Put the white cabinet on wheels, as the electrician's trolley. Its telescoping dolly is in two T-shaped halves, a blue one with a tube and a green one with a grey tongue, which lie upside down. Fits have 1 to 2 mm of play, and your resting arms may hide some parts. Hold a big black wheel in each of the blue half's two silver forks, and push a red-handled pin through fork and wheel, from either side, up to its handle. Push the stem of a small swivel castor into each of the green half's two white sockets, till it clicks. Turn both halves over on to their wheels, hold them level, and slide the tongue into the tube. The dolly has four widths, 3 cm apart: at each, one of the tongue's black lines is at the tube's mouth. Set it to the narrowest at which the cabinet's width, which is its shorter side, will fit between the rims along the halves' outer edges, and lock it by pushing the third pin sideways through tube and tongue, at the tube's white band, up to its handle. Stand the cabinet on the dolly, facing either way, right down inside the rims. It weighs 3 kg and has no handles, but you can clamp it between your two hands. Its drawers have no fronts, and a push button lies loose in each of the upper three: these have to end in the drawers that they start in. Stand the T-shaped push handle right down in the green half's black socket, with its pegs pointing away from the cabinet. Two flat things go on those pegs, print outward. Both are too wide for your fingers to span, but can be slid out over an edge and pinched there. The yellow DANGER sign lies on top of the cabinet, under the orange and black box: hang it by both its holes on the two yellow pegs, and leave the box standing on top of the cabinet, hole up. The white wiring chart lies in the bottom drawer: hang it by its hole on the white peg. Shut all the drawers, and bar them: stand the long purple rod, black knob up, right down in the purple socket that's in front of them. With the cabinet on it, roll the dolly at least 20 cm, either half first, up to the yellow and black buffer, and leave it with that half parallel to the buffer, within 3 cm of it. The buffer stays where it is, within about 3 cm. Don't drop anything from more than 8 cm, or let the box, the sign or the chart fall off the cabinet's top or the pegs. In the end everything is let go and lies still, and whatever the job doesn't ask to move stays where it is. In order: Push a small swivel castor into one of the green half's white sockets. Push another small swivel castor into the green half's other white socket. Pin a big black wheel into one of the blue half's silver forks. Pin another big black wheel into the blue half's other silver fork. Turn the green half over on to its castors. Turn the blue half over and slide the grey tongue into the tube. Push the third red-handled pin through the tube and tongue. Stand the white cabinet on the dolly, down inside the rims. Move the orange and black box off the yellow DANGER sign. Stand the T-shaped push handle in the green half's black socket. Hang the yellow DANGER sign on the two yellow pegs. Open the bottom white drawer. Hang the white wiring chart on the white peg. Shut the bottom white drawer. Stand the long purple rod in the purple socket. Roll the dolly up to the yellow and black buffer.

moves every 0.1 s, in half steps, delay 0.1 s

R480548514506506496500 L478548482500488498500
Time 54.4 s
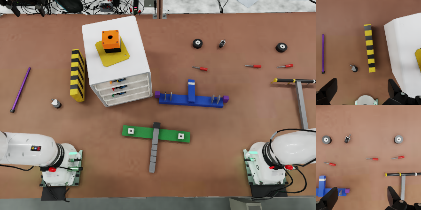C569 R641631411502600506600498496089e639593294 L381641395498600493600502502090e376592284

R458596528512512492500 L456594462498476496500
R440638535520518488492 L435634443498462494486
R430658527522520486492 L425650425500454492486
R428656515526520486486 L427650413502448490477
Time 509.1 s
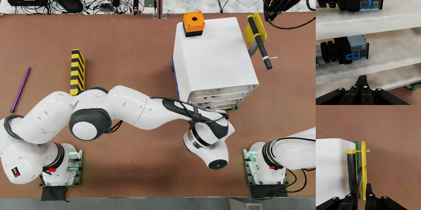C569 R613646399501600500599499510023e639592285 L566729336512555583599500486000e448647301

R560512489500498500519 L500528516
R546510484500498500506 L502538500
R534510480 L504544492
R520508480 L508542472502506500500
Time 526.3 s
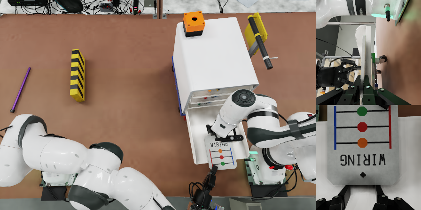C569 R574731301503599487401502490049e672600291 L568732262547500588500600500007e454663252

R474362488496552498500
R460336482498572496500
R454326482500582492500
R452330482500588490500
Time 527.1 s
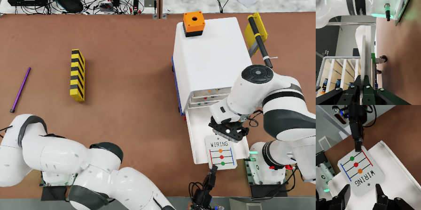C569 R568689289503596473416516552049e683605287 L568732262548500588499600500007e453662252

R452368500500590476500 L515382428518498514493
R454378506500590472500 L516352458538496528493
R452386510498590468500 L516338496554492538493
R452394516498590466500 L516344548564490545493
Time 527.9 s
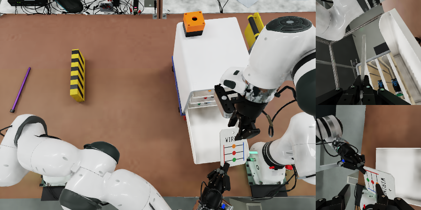C569 R565651285499593463491537592049e676600277 L573704267546481586464585538007e452653252

R466426544496588460505 L503358612568478549493
R472434550496588460500 L501366592556480541493
R475440556496588458500 L503378572544484532493
R481448562494586458500 L504400544530490522493
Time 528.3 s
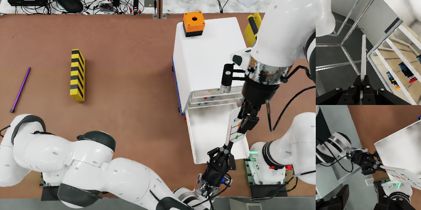C569 R565639288499591458535540585054e671598273 L574689286543465583442559556007e451646258

R485452568494586456500 L504414522522494516493
R489460576494586456500 L502430508516498510493
R493466582492586454500 L502438500512498506493
R497474590492586454500 L504444498510498506493
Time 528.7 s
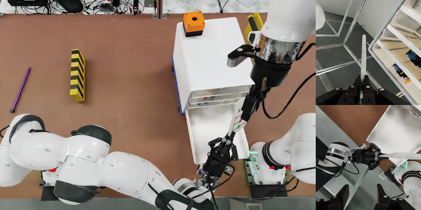C569 R569631294499589454572533561054e666596271 L575682292543461581435549558007e450642260

R501482594492586452500 L506444500510498504493
R507490600490586450500 L506448498508500504493
R511496604490586450500 L506452496506500502493
R515506608490584448500 L504456492506500502493
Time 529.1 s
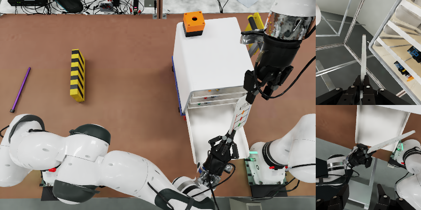C569 R575627304498586449595517525054e662595270 L575680294543460581434547558007e449640261

R519512612490584448500e420482523 L504456490506500502493
R523524614490582446500e420482529 L504458488506500502493
R527532616491582444500 L504458488
R529544612491580440500 L504462490
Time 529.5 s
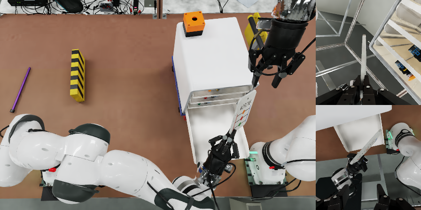C569 R582628316496583444599495486054e656594271 L575678294543459580433546559007e449640261

R533554610491578438500 L502474492
R529566592493574440500 L500488494
R527574574493568440500 L500500496
R518572548496552452500 L500506496
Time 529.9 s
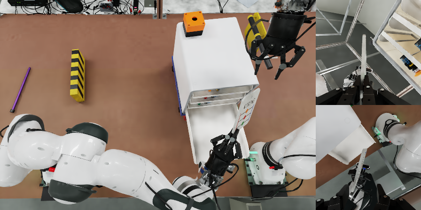C569 R588633326495579439583469453054e651593274 L575673293543458580433545559007e448638261

R510570528500538462500 L500506496
R504562520504524472500
R500554518508516480500
R498556510510512484500
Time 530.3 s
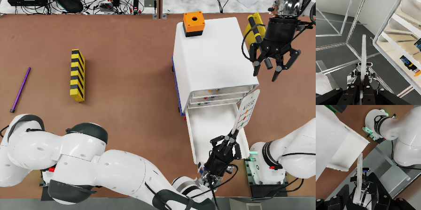C569 R589639327496576435570456444054e650592274 L575674292544458580433544560007e448637261

R498560504512510486500
R500572490512510488500
R502582480512510488500
R504582478512510488500
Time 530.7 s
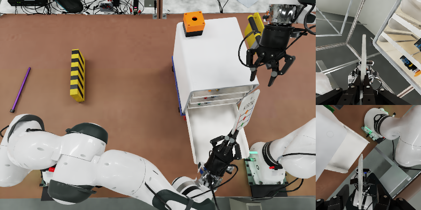C569 R589645324497575434569454444054e651593273 L575674292544458580433544560007e448637261

R506576482514510488500
R506558496514510488500
R506544508514510488500
R504532518514510488500
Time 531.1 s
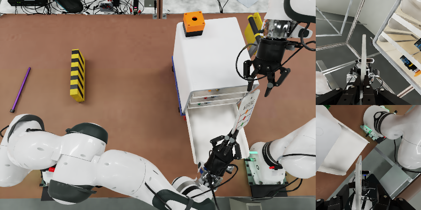C569 R589652319497575434569454445054e654593269 L575674292544458580433544560007e448637261

R504528524514510488500
R504526526514510488500
R502526526514510488500
R502522520510508492500
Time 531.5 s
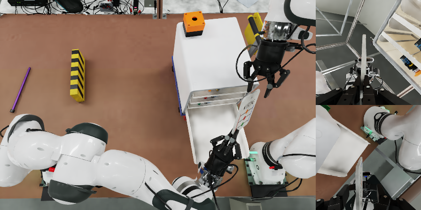C569 R589653319497577436568454442054e655594268 L575674292544458580433544560007e448638261

R502514512506504494500
R502506506
hold
hold
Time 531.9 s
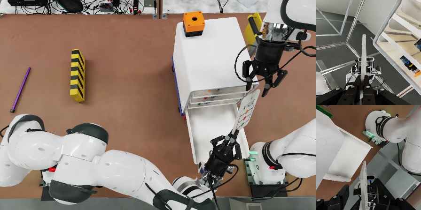C569 R589655321498579439564454439054e654593267 L575674292543458580433545560007e448638261

hold
hold
R500498500500500500460
R500498500500500500460
R500498500500500500460
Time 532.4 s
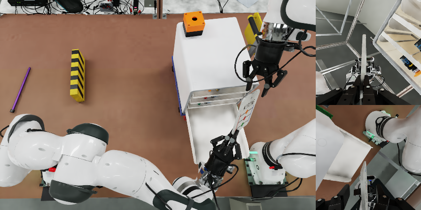C569 R589655321498579439564454439044e654593267 L575674292543458580433545560007e448638261

R500500500500500500465
R500500500500500500481
R500500502500500500489
R500500500500500500493
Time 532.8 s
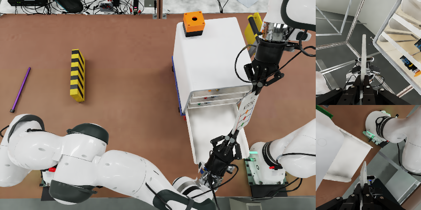C569 R589655321498579439564454439007e654594267 L575674292543458580433545560007e448638261

R500500500500500500493
R500500502500500500493
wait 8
L500500502500500500528
L500500502500500500528
L500500502500500500528
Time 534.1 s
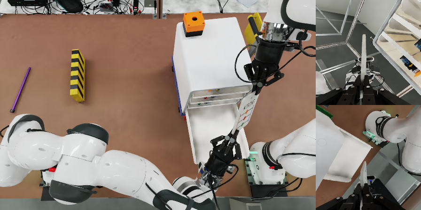C569 R589655321498579439564454439007e654594267 L575674292543458580433545560013e448638261

L500502500500502500517
L500502500500502500505
hold
hold
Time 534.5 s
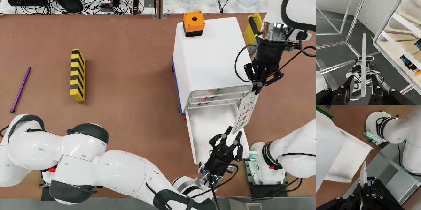C569 R589656322498579439564454438007e654594267 L575674293543457580434545560035e448638261

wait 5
L488512478
L476524456
L463538428496498504500
L451548412494496506500
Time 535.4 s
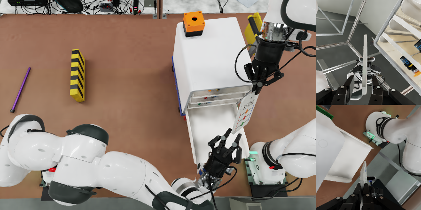C569 R589656322498579439564454438007e654594267 L574676289545457579434544561035e448638259

L449576398484488518492
L451602392478482530492
R530470530 L467624394472478544483
R559442565 L481638398468476552490
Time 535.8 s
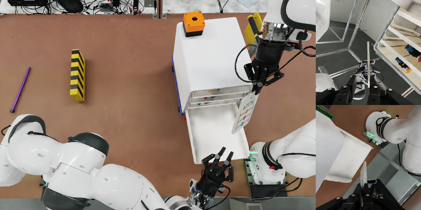C569 R590655322498579439564454438007e654593267 L568686272548466581430541559027e447640254

R581406591 L499648410463476560482
R591384607 L513660418459478564490
R589376611508490502493 L519668428455480568482
R585376613514480506493 L521674434453482572491
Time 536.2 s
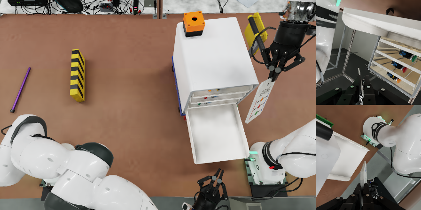C569 R601642330494579439565456438007e654593271 L566706256549492587417527549009e448646249

R589390619524466512493 L516664470453486570492
R595404625532456518493 L514650506453490570500
R597442625540446520493 L508608544464490554500
R595474623544440522493 L501568566472492538500
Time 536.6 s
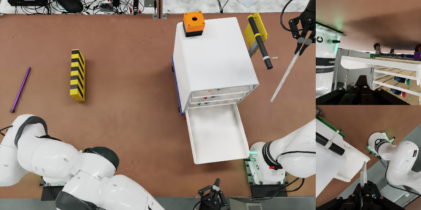C569 R616625345494586449578472444007e651592277 L568727249544523587410507543000e451655249

R585522613546434518493 L497538562480492524500
R577558607546432518493 L490524544484494516500
R561602593546430514493 L482516526488496512500
R551636572548428512493 L478508516490498510500
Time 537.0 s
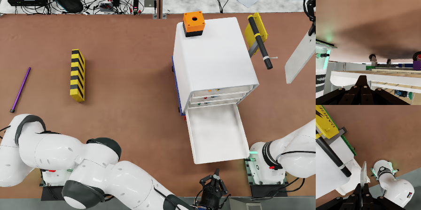C569 R629627363497595469594492467007e652593278 L570733259539532586409502541000e453655255

R524648544544434510493e579522403 L478504522492498510500
R500650522540440510493e579528399 L478502532492496508500e494458522
R478620500532452506493 L478502552490496508500e492452532
R468590490528462502493 L477502566490496506500
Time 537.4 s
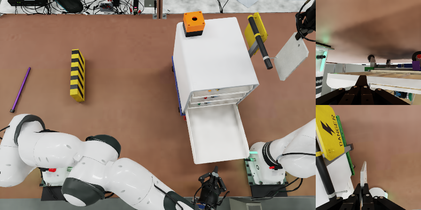C569 R633647374497599486600502496007e659594271 L569734262539533586409501541000e453652258

R466556486520474498493 L473500586490496506500
R468534490516482498493 L469502600490496506500
R476518494512488496493 L465500624492496504500
R482512500510492496493 L463500644492496504500
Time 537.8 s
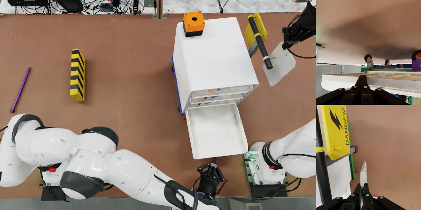C569 R628657372497600492600504506007e663596265 L569734273539534586409500541000e452647264

R488506502510494496493 L463498658494496504500
R494504502510494496493 L463496662
R496500502510496498493 L465494662
R498500502510496498493 L465492658
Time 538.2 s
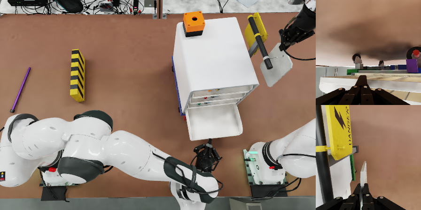C569 R626659372497600492600504508007e663596265 L565735297536536586408499539000e450640274

R498498502510496498493 L467492642
R498498500508496498493 L469490628
R500498498508496496493 L475490602
R502500498506498498493 L479488582
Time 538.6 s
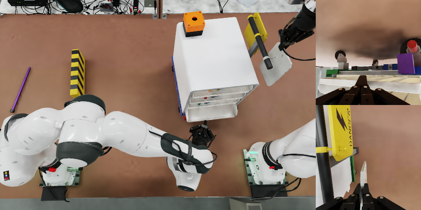C569 R626659372497600494600503509007e664596264 L562735319536537586408498539000e447635284

L485488562
L488488548
L492488528
L494488514
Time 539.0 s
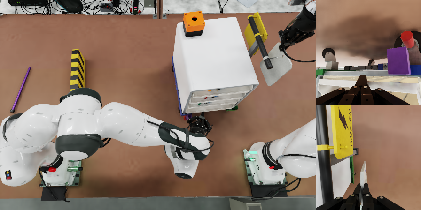C569 R626659372498600497599503511007e665597262 L560735329536537586408498539000e446633288

L496488506
L496486506
L496486506
L496488506
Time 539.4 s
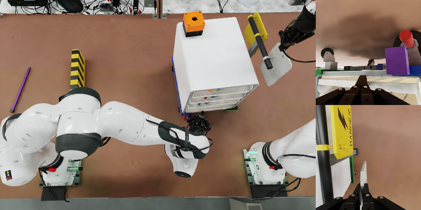C569 R626659372498600497599503510007e665597262 L560735330536537585408499539000e445633288

L498490506
L498492506
L498494506
L500498508
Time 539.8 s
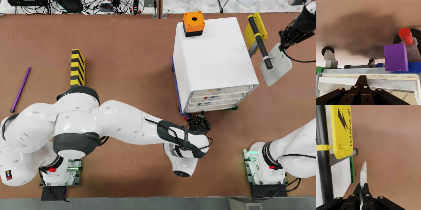C569 R626659372498600497599503510007e665597262 L559734330537538585408500540000e445631288

L500498508
L500498508
R494500500 L500498508
R488498500498500496493 L500498508
R482498498 L500498508
R478498496500500494493 L500498508
R474498496 L500498508
R474498494 L500498508
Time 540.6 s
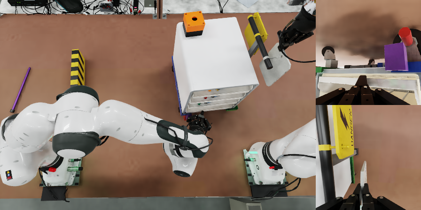C569 R625658372499600497600502509007e665597262 L559734330537538585408500540000e444631289

R480500496 L500498508
R486500496 L500498506
R490502498 L500498508
R492502498 L500498508
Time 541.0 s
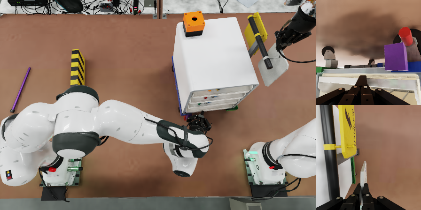C569 R623658371500600498600500509007e664597262 L559734330537538585408500540000e444631289

R492502498 L500498508
R492502498 L500498508
R492500498 L500498508
R494500498 L500498508
R496498498 L500498508
L500498508
L500498508
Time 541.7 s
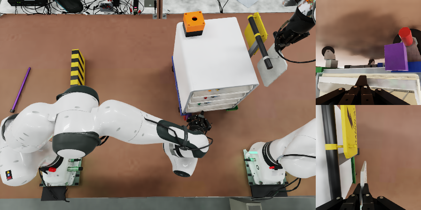C569 R622659371501600497600500510007e664597263 L559734330537538585408500540000e444631289

L500498508
L500498508
L500498508
L500498508
L500498506
L500498506
L500498508
L500498506
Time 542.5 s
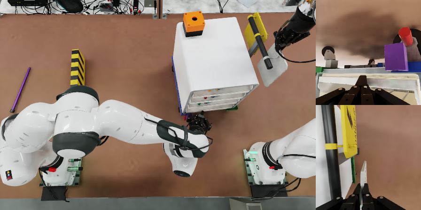C569 R622658371501600497600500510007e664596263 L559734330537538585408500540000e444631289

L500498506
L500498506
L500498506
R490502498 L500498506
R482502496500498500493 L500498506
R482502496 L500498506
R478502496 L500498506
R478502496 L500498506
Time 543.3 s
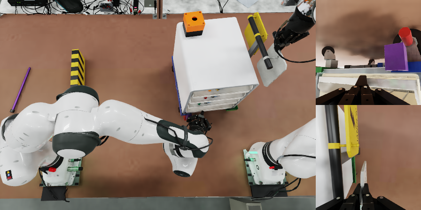C569 R621658371501600497599499510007e664596263 L559734330537538585408500540000e444631289

R478504496 L500498506
R476504498500500500493 L500498506
R474504498 L500498506
R474504498 L500498506
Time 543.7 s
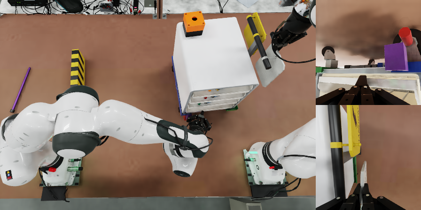C569 R618658370502600497599499511007e663596263 L559734330537538585408500540000e444631289

R478504498 L500498506
R486504500 L500498506
R490504502 L500498506
R492504502 L500498506
